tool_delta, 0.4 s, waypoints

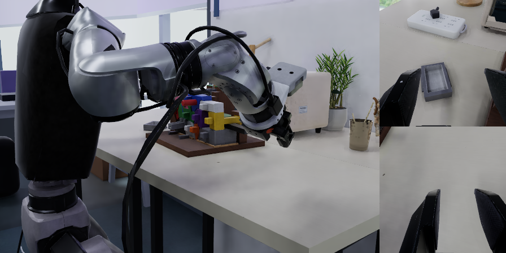R 142 137 620, 42 59 70, 74 22 -63, 34. L -116 131 1132, 48 33 82, 86 1 -51, 64. Camera 236, 0 19 98, 100 0 0

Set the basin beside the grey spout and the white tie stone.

R500500500500500500501 L438491511518482490499
